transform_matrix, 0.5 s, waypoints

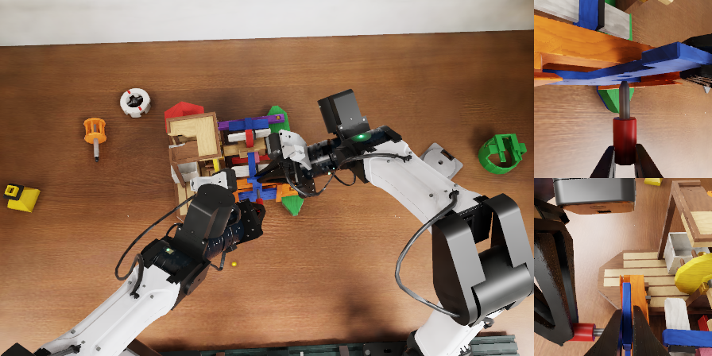R 324 23 159, -10 87 -48, 99 11 -1, 6. L 271 35 124, 51 -55 -66, 5 -75 66, 12. Camera 19 32 914, 37 -2 -93, -4 -100 0
right matrix: -0.043 0.994 -0.097 0.324 0.474 0.106 0.874 0.023 0.879 -0.009 -0.476 0.159; gripper: 0.006
left matrix: 0.860 0.052 0.508 0.271 0.370 -0.750 -0.548 0.035 0.352 0.659 -0.664 0.124; gripper: 0.012

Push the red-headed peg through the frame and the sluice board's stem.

right gripper: 0.003
left matrix: 0.861 0.055 0.506 0.276 0.373 -0.746 -0.552 0.036 0.347 0.664 -0.662 0.125; gripper: 0.000
